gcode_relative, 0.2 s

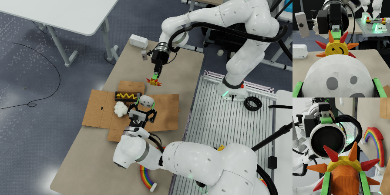R 478 -82 235, 0 98 -20, 0 -20 -98, 34. L 474 73 239, 0 -100 0, -100 0 0, 78. Camera 305 570 1169, 16 -48 -86, -95 -32 0

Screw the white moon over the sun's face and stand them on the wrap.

T1 G91 G1 X-2.6 Y10.6 Z2.4 A2.5 B-0.2 C-0.1 S0.0
T2 G91 G1 X-0.4 Y0.1 Z0.0 A0.0 B0.0 C0.0 S38.0
